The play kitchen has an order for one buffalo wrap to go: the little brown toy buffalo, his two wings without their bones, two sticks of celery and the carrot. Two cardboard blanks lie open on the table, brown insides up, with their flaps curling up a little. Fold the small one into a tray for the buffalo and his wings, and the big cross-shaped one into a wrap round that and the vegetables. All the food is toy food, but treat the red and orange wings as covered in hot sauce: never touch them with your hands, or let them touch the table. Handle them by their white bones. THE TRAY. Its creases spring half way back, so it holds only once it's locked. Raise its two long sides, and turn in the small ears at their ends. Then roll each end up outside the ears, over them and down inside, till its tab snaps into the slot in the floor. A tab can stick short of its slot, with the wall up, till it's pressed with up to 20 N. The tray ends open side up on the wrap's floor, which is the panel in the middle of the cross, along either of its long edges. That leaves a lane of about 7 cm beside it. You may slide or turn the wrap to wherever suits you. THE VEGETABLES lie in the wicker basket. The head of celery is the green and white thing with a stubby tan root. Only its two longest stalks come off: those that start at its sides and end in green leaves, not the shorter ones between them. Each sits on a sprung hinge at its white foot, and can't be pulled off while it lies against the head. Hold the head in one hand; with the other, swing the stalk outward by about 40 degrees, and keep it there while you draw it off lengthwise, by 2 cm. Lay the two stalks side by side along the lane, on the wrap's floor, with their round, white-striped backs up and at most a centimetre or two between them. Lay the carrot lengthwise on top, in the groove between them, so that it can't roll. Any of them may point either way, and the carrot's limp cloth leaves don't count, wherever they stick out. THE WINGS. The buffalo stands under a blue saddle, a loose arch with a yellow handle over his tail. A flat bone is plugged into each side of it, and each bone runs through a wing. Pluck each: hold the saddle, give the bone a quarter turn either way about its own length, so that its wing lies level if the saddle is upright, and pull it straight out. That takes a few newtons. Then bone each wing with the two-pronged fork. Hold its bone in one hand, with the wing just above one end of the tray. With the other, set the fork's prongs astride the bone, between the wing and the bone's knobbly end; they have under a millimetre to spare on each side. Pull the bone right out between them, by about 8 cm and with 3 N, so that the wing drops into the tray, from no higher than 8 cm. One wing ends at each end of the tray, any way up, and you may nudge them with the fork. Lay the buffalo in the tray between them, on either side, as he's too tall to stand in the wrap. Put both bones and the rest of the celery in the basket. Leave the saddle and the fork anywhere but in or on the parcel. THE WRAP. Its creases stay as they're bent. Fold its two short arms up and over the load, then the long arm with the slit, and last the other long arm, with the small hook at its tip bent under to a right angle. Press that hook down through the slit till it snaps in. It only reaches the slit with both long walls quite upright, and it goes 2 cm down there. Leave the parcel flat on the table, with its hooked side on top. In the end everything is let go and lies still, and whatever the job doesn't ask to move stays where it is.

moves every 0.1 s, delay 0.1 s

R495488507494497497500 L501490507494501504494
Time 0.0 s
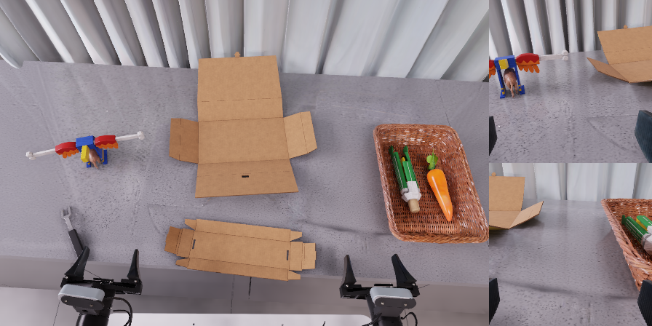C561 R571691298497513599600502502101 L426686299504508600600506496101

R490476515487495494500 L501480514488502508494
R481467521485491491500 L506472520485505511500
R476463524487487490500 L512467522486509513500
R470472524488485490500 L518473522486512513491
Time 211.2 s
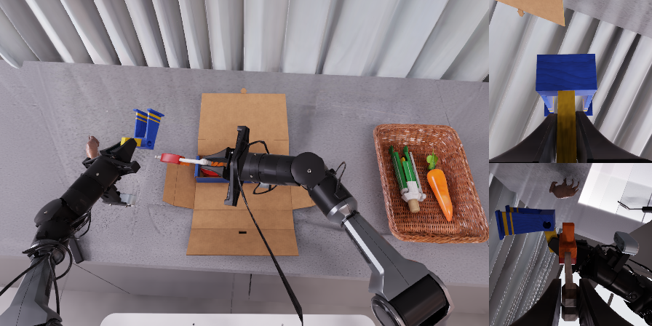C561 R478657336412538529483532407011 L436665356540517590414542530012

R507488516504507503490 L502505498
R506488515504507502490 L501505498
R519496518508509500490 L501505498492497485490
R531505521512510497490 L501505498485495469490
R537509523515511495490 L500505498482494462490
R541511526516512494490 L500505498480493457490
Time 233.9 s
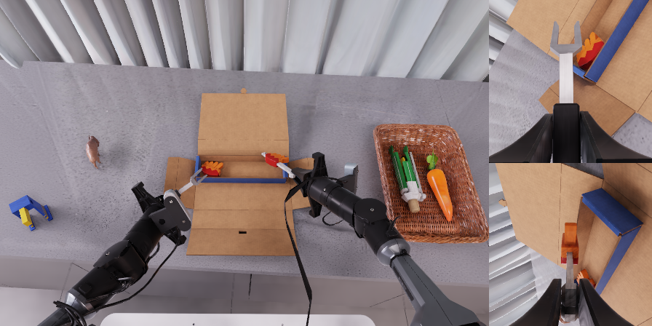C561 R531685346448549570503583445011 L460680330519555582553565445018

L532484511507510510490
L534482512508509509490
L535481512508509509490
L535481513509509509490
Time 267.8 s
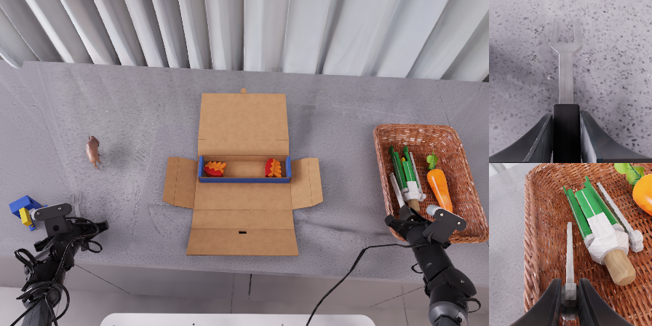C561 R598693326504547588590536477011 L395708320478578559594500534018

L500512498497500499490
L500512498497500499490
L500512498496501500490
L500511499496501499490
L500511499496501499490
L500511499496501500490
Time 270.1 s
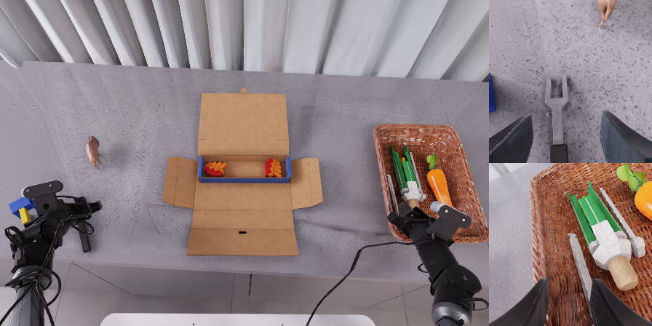C561 R598688327502548588590537477030 L394695329480579558594500534050

R517487506492495493500 L498498536494501498505
R518492506490494493507 L499497537495501499510
R517492507489494492507 L499496538496500499510
R517492507490495492500 L499496536496500500505
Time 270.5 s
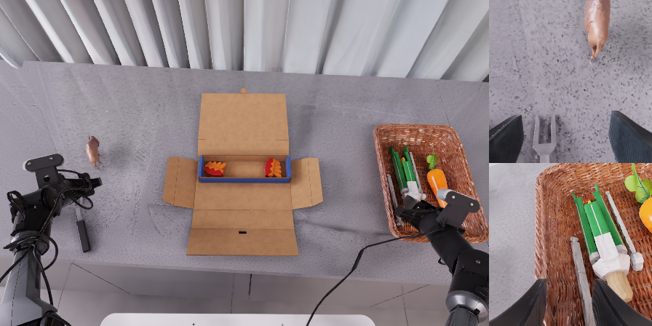C561 R600685329495557582594531484034 L393692341482581555594499533064

R517492507489495491500 L498495536497499500510
R517492508489495490500 L498493537497499501510
R516492508491496489500 L498493535498499501505
R515492507493497489500 L498493530499499502510
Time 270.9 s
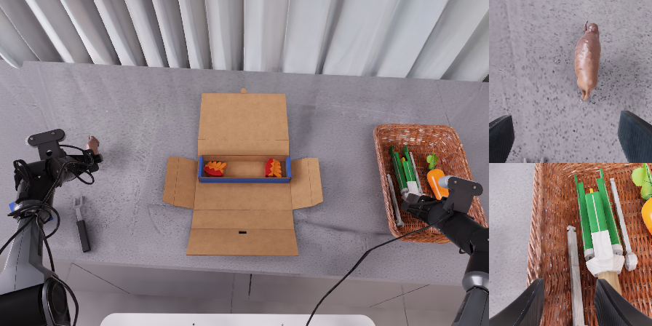C561 R602685330489569571596525490036 L392689354481582554594499534076

R515491507495499490500 L499494524499499502510
R514490508496500490500 L499495520499499502505
R513490508498501491500 L499496516
R513489508500501491500 L499497513499499502500
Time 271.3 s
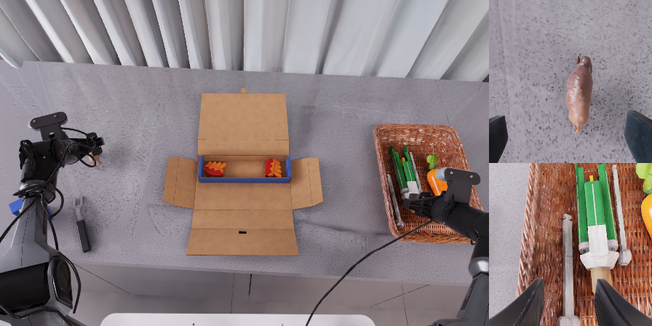C561 R603685330489578562598519494036 L392687363480582554593499536085

R513489508502502492500 L499497510
R513489509503502492500 L500496508
R513488509503502492500 L500496507500500502500
R515488510498500488500 L500497504
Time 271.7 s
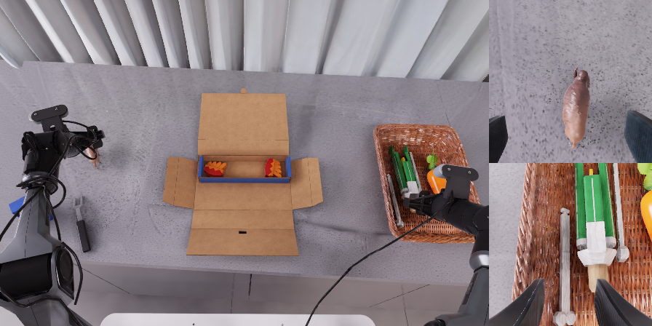C561 R604685330490581558599516495036 L391686367479582554593499537085

R518488510493499484500 L500498502
R518488509494500485500 L500498500
R516488508499501489500 L500497500
R513488509504501492500 L500497500
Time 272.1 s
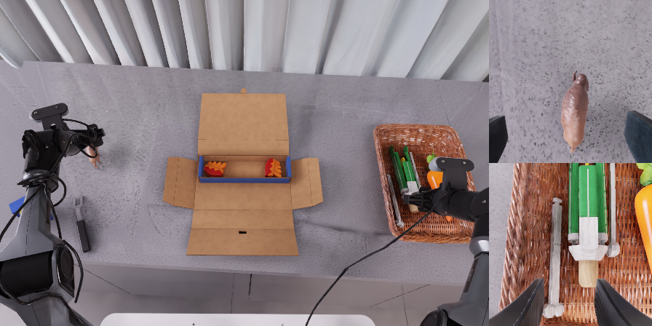C561 R605685330494588547600508497036 L391686368479582554593499538085

R512487510506502493500 L501498500
R512487510507502492500 L501498499
R512486510507502492500
R511486510507502493500
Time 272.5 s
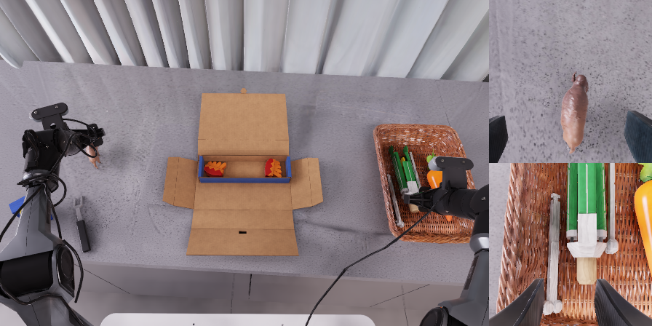C561 R605685330494589545600508497036 L392686368479582554593499538085

R511486510508502493500
R512486510508502493500
R512486510508502493500
R512486510508502493500
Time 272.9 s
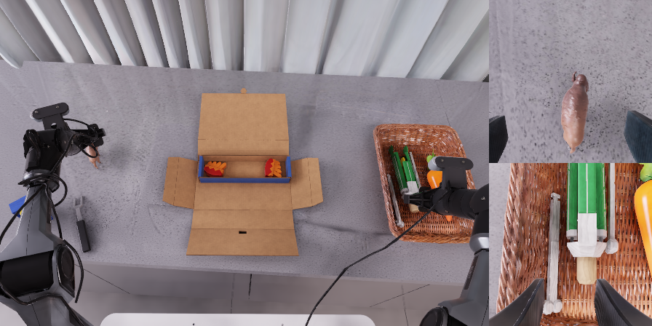C561 R605685330494589545600508497036 L392686368479582554593500537085

R512486510508502493500
R512486510508502493500
R511487510507502493500
R509489508506501494500
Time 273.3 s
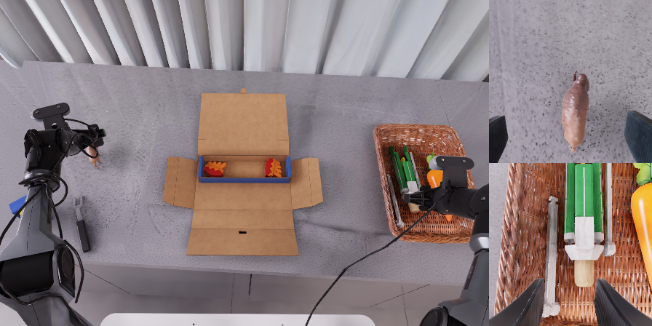C561 R606685331496588547600506497036 L392686368478582553593501537085

R506491505504501495500
R504493504504501497500
R504493504504500497500
R504493504503501497500
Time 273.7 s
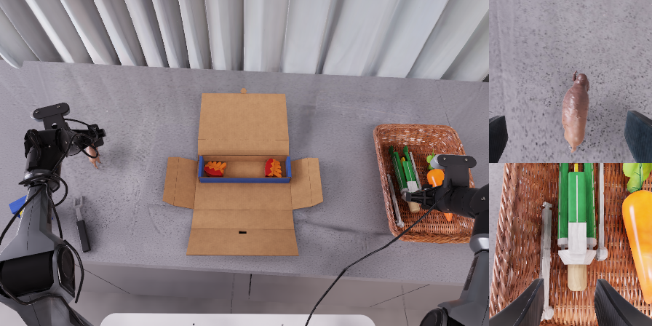C561 R607684332498588548600504497036 L392686368478582553593501537085

R504494504503501497500
R504494504503501498500
R503494504503501498500
R503494504503501498500
R503494504503501498500
R503494504503501498500
R503494504503501498500
R503495503503501498500
R502496502
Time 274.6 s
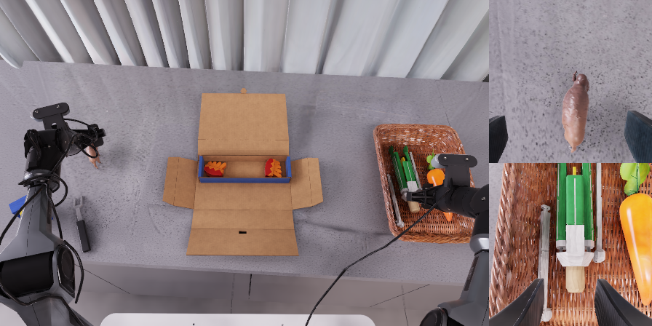C561 R608683332499587549600503496036 L392685368478582553593501537085

R501497501
hold
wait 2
L495508509500504500507
L490515517501509500506
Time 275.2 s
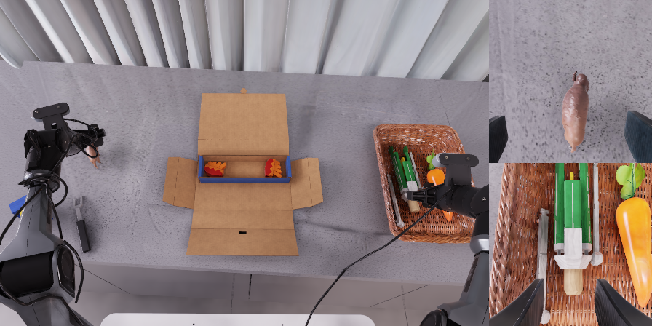C561 R608682332500586550600502496036 L392685368478582553593501537087

L487523522501511500500
L486529523501511500500
L489533517502507499500
L493535512502504499500
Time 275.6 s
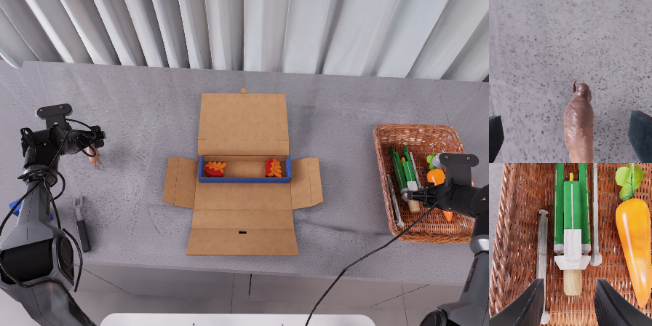C561 R608682333501586551600502496036 L389693373484582555597502526091

L488525504
L482515499
L476506496
L474503495
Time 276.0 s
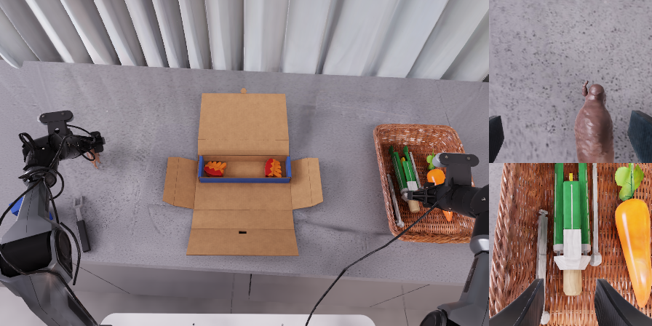C561 R608682333501586551600502496036 L385700374486582556597501523091

L485488489501498499495
L496472482501498499495
L504460477501497499500
L507453474501497499500
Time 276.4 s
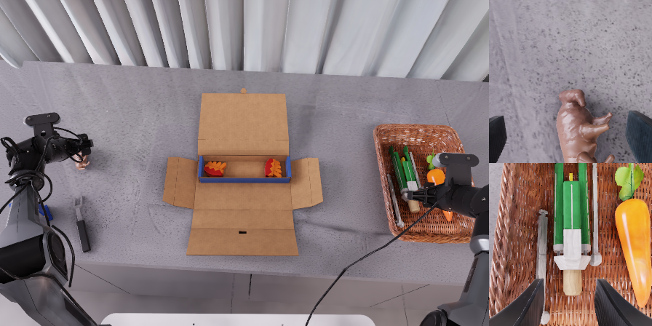C561 R608682333501586551600502496036 L380695370485582556597501524087

L504469481500497499500
L501486491
L499497497
hold
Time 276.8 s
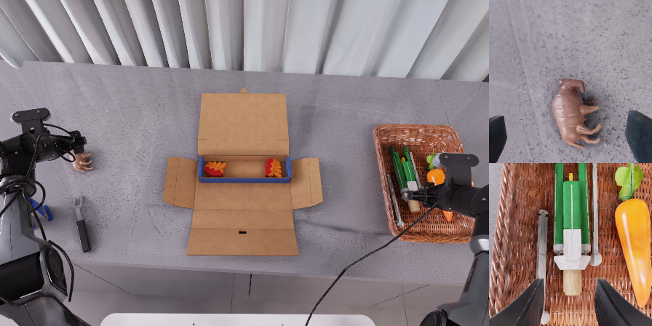C561 R608682333501586551600502496036 L382685365483582555597502526087

hold
hold
R502514502500499500500 L499515505501494498500
R503527503 L498529510501488498500
R502528502 L498530511501489499500
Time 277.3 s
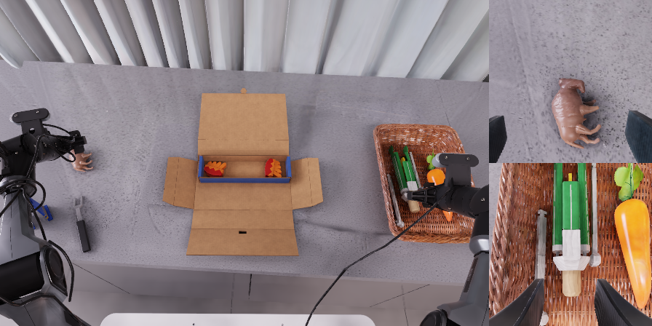C561 R609684333501586551600501496036 L381686365482581555596501530087

R502532503499498501500 L499536512500489499500
R502532503 L499536512500490499500
R502530502 L499532511500490500500
R502527501 L499530509500493500500
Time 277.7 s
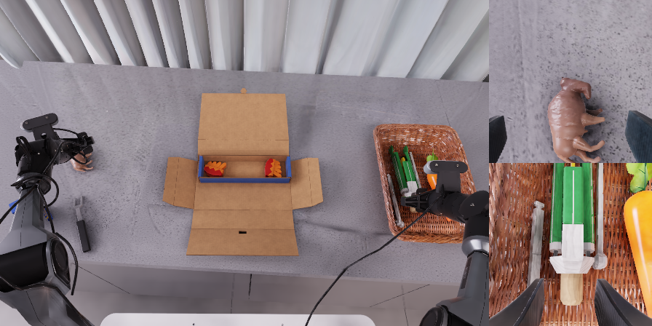C561 R609692334501586551600500499036 L381696368476582552591500542087

R502524500499499501500 L500525508500495501500
R502521500 L500522507
R502518499 L500518506
R502516499 L500516505
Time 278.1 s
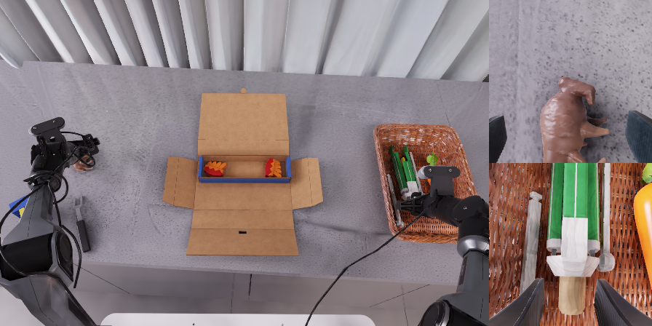C561 R609698334500586551600500500036 L381703370472581551588500548087

R501515498 L501514504
R501515498 L501514503
R501515497 L501514503
R501515497 L501514503
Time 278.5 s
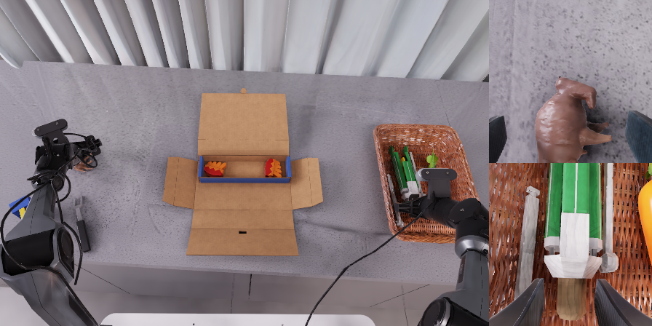C561 R609701334500586552600499500036 L381706371472581551587500549087

R501513497 L502512503
R501510497 L502509502
R500508497498501502500 L502506501
R500507497498501502500 L501505500
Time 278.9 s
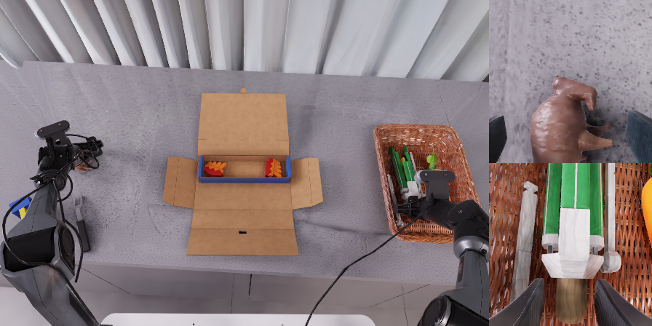C561 R609703334500586552600499500036 L381708372472581551587500549087

R500507497498501502500 L501505500
R500507497498500502500 L501505500
R500507497498500502500 L501505500
R500506497 L501505500
R500505497 L501505500
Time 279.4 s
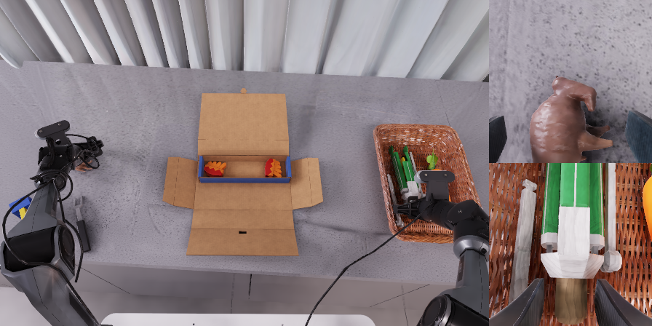C561 R609704334500586551600500500036 L381708372472581551587500549087

R500504497 L501504500
R499504498 L501503500
R499503498
R499503498
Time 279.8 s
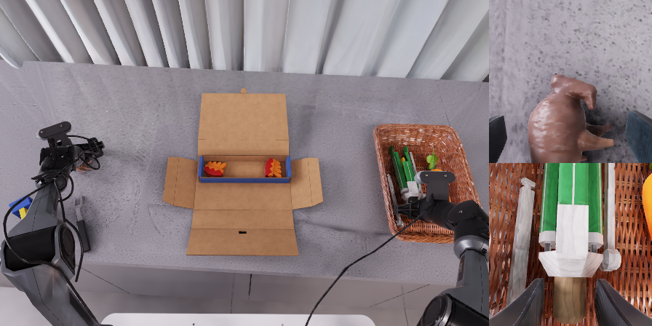C561 R609704334500586551600500500036 L381710372472581551588501548087

R499503498
R499503498
R499503498
R499502498
R499502499
R498501499
R498501499
R498501499
R498501499
R498501499
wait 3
R499500499500500501492 L500500500500499500481
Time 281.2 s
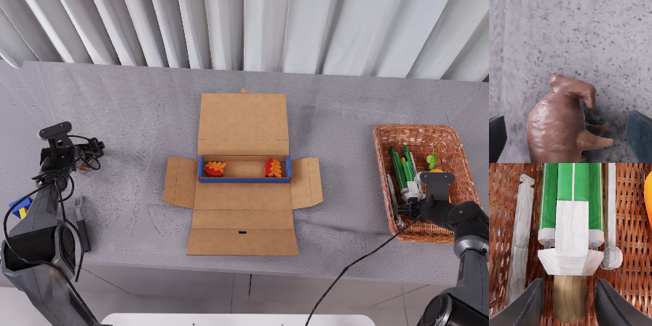C561 R609705334500586551600501500036 L381710372472581551588501548087

R499500500500500501492 L500500500500499500481
L500500500500499499490
hold
hold
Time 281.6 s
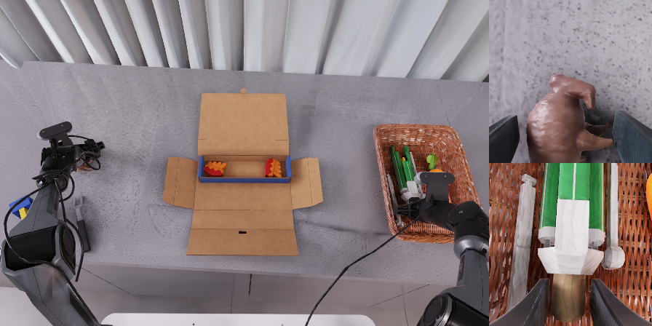C561 R609705334499586551600501500029 L381710372471581551588501548068

hold
R500500500500500500494 L500499500500500500494
R501499500500500500494 L500499500500500500494
R501500500
R501499500
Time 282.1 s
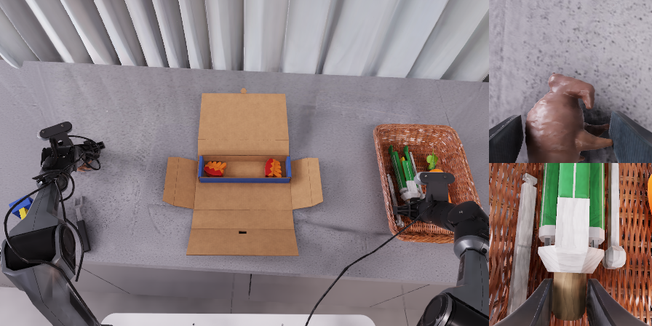C561 R609705334498586550600502500024 L381710372471581550588501548062

hold
hold
R501499500500500499494 L500499500500500499494
R501499500500500499494 L500499500500500500494
hold
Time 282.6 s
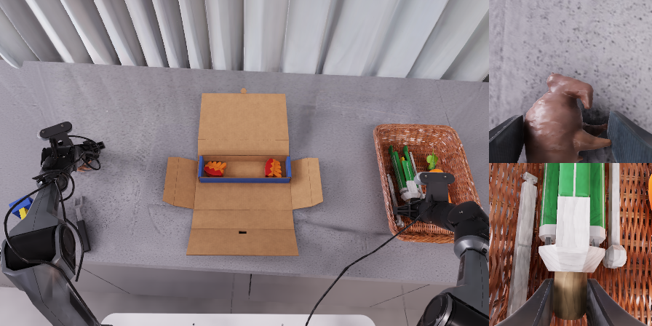C561 R609705334498586550600502500022 L381710372471581550588501548060

hold
hold
R501499500500500500478 L500499500500499499460
hold
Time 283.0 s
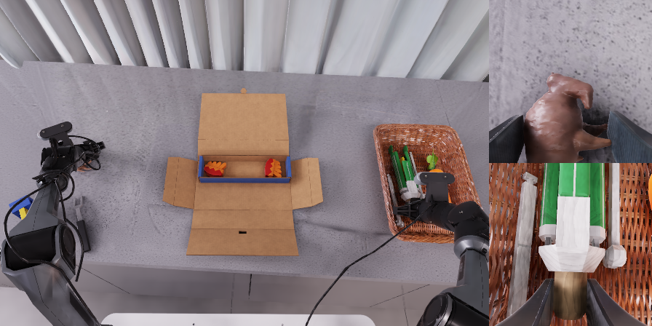C561 R609705334498586550600502500022 L381710372471581550588501548060

hold
hold
hold
R501491500 L500489500
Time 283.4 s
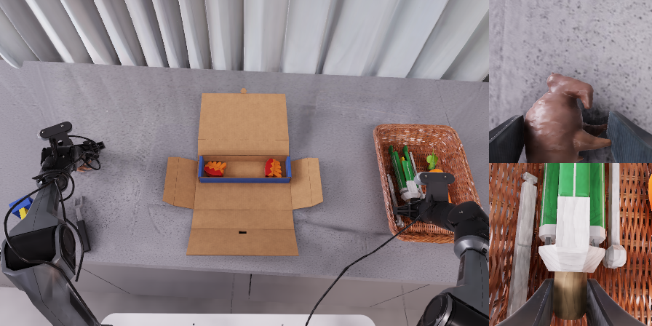C561 R609705334498586550600502500022 L381710372472582550588501548059

R501484501 L500479500
R500467501 L519470499501508502490
R500453501502501499490 L538464497501516503490
R497444501503500499490 L552461498502522504490
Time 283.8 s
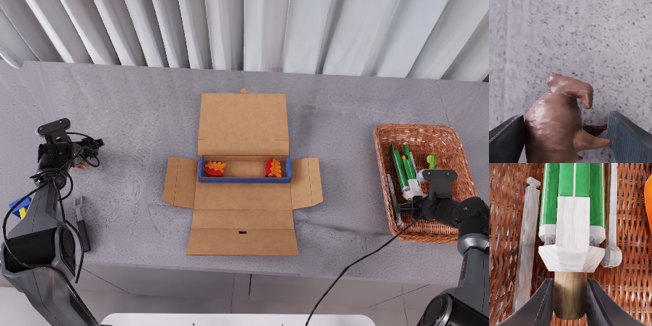C561 R609700333497587549600503501022 L383705372473582550589501546059

R493442500504498500490 L558464496502524504490
R482454499505494501490 L553473495501523504490
R473464498506490502490 L548479494500521504490
R470474499506489502490 L539485495500517503490
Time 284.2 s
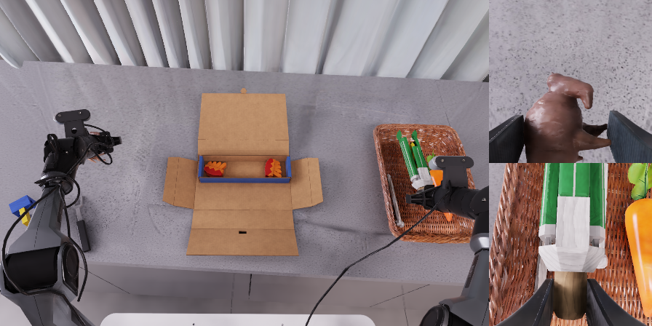C561 R607685333496586550600503503022 L400693371484580558598504522059

R463481501508486504490 L539489495500517503490
R458485501509484504490 L542490496500517502490
R460490501509485504490 L537493496500515502490
R458493500509485505490 L539495496500516501490
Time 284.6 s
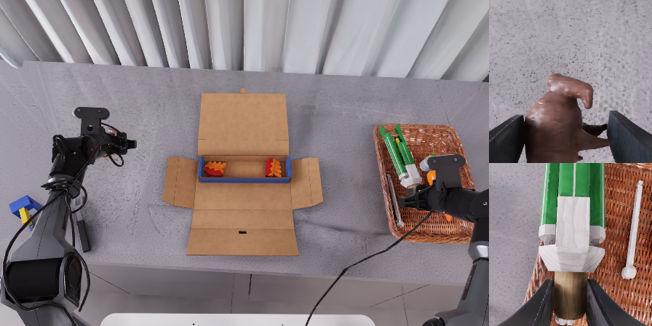C561 R597680332486583554598505518022 L413688370493580560600507503059

R456494499510484505490 L541496496500518501490
R461494500509486504490 L537498496499516501490
R460493500510485504490 L540500496499516501490
R459493500511485505490 L542501496499517501490
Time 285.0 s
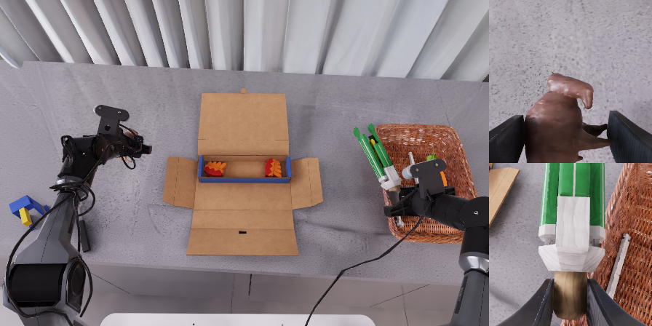C561 R586679330474578557594506534022 L425687369503580560598509484059

R463493501510487505490 L538500497499515501490
R461493501510486505490 L539499497500516501490
R459493500511485505490 L542499497500517500490
R463494500510487505490 L537500498500515500490
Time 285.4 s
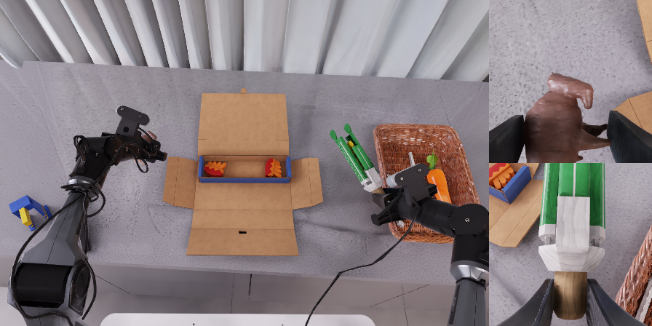C561 R575678329463572559587504549022 L437687368511581557594510467059

R461493500510487506490 L540500497500516500490
R458493499510486507490 L542502497500517499490
R462493499509487507490 L538503498499515499490
R474494501506492506490 L540503497499516499490
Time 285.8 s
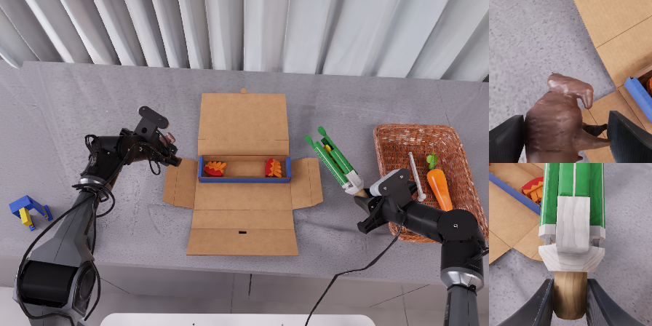C561 R564677328453566558578500563022 L449686367520581555586512450059

R485494502504497506490 L543503497500517499490
R490495503502499505490 L538503497500515499490
R491496503501500505490 L541502496500517498490
R491496502501500505490 L543501495500518498490
